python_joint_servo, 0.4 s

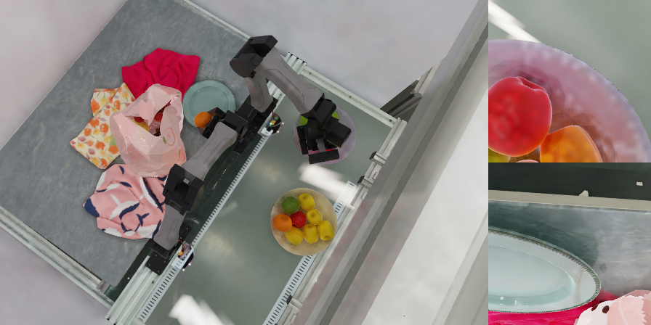R joints 90 134 115 -70 -38 86, -142 147 91, -61 1 -79, 6 -100 -5, 60. L joints -4 73 54 -58 -1 44, 217 326 88, 22 1 -98, -72 -67 -17, 64. Camera 170 -58 1053, -10 16 -98, 84 55 0
right.servo_j([1.578, 2.332, 2.000, -1.222, -0.659, 1.508])
right.gripper.move(0.060)
left.servo_j([-0.068, 1.276, 0.936, -1.017, -0.026, 0.769])
left.gripper.move(0.064)

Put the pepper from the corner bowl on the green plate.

right.servo_j([1.609, 2.324, 1.937, -1.094, -0.666, 1.548])
right.gripper.move(0.053)
left.servo_j([-0.068, 1.314, 0.838, -0.880, -0.045, 0.773])
